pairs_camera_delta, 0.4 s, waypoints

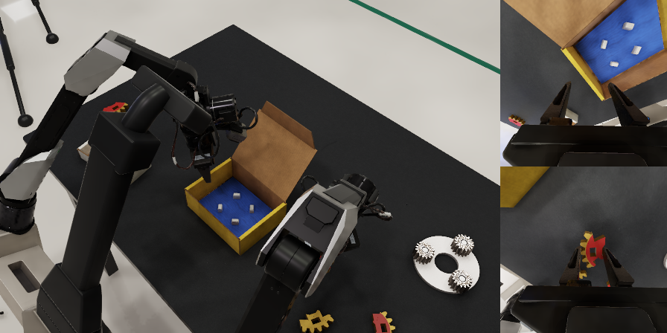R 151 184 1021, -5 50 87, 98 -13 13, 39. L -96 -2 1140, 16 62 77, 11 76 -63, 65. Camera 964, 0 -65 -76

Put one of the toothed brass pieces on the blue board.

R: position x=-108 y=-75 z=+29 rotation rx=+0.5 ry=+6.1 rz=+6.0 grip=-25 | L: position x=-109 y=-87 z=+63 rotation rx=-0.4 ry=-7.5 rz=-10.1 grip=-1
